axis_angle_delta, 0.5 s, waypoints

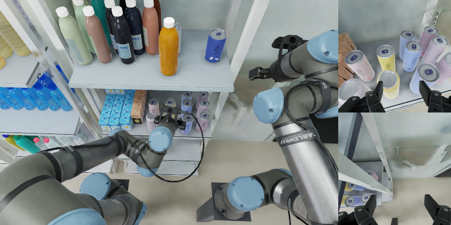R 373 -341 426, 49 1 -87, -2 -100 -2, 88. L 335 -4 170, 70 -15 -70, -22 -98 0, 70. Camera -139 4 983, 53 1 -85, 3 -100 1

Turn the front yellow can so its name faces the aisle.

left position: -0.8 2.2 0.3; rotation: -0.03 -0.01 1.00 12.8; gripper: 7.0
